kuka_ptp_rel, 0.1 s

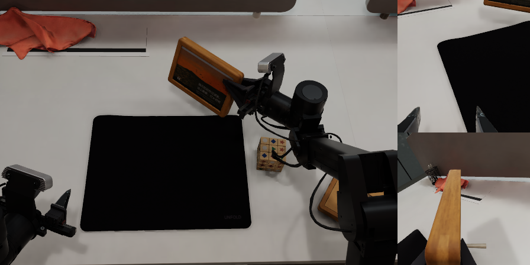R joints 5 125 73 47 -46 18, 546 -127 137, 62 78 -7, 71 -59 -38, 21. L joints -12 48 24 -3 6 5, 297 221 134, 83 -30 -48, -34 -94 0, 51. Camera 3 -23 857, 50 -4 -87, -2 -100 3

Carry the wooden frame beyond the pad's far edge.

R: PTP_REL {A1 -1.44, A2 4.75, A3 7.97, A4 -4.28, A5 -5.48, A6 -1.34}
R: GRIP(0.0)
L: GRIP(50.3)
